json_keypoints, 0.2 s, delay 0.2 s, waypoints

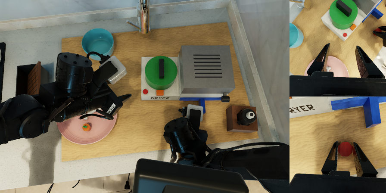R 337 -72 35, 64 -4 -77, -5 -100 1, 29. L 380 131 185, 52 -47 -71, -67 -74 0, 50. Camera 208 44 702, 30 4 -95, 13 -99 0
{"right": {"points": [261.0, -66.8, 127.7, 338.4, -47.4, 34.9, 336.2, -95.8, 35.5]}, "left": {"points": [316.9, 188.3, 270.2, 356.2, 105.5, 185.2, 403.4, 157.3, 185.4]}}

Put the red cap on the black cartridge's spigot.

{"right": {"points": [264.0, -97.3, 176.9, 341.8, -91.3, 85.1, 340.8, -111.3, 85.2]}, "left": {"points": [318.1, 188.9, 270.2, 356.9, 105.2, 185.8, 404.0, 157.5, 184.9]}}
